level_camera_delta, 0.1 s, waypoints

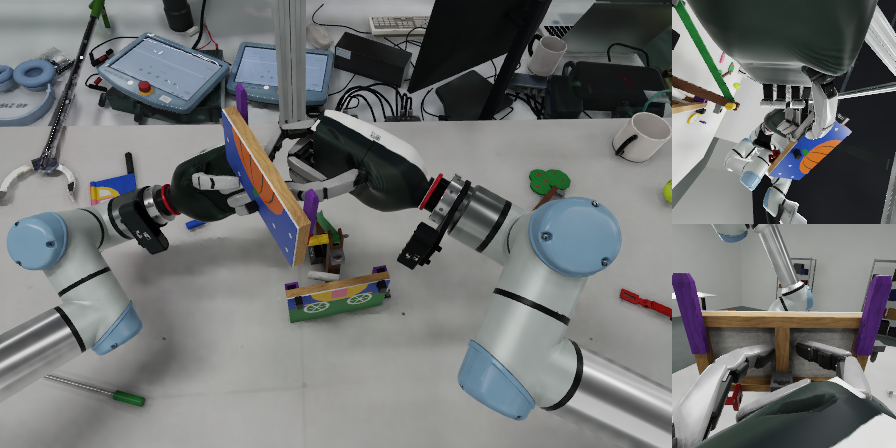R -60 406 313, -85 -7 -52, -52 -8 85, 23, tips 24 111 202, 29 146 205, 11 102 144, -14 105 142, -31 108 141. L -98 454 350, 43 -66 -62, 85 6 53, 16, tips -28 103 209, -31 134 209, -15 98 148, 10 103 143, 26 109 141. Camera 804, 4 85 52, 100 -4 0

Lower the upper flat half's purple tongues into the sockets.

R502500500500500500507t500500500i500500500 L500500500501500501484t500500500r500500500l500500500
